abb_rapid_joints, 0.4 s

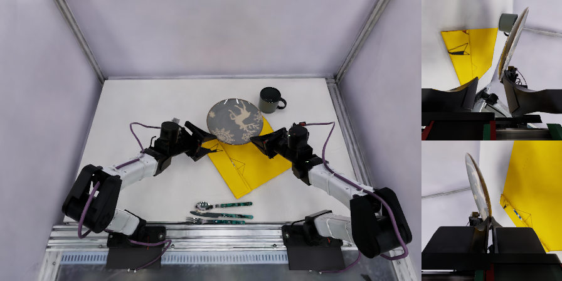R joints 18 70 28 15 -14 82, 315 -119 144, 74 51 -43, -35 -25 -90, 5. L joints -27 82 37 16 20 -80, 307 47 132, 57 -67 -47, 33 -34 88, 65. Camera -169 26 956, 51 2 -86, 0 -100 -2
T_ROB_R: MoveAbsJ [18.1,70.3,28.4,15.4,-14.3,82.0], vmax, fine, tool0;
T_ROB_R: g_MoveTo 5.2;
T_ROB_L: MoveAbsJ [-26.8,82.5,37.0,15.7,19.8,-80.4], vmax, fine, tool0;
T_ROB_L: g_MoveTo 64.5;

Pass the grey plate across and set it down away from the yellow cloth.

T_ROB_R: MoveAbsJ [18.2,70.2,28.2,14.6,-13.8,81.8], vmax, fine, tool0;
T_ROB_R: g_MoveTo 0.0;
T_ROB_L: MoveAbsJ [-28.0,87.1,41.3,19.7,17.4,-80.5], vmax, fine, tool0;
T_ROB_L: g_MoveTo 63.6;
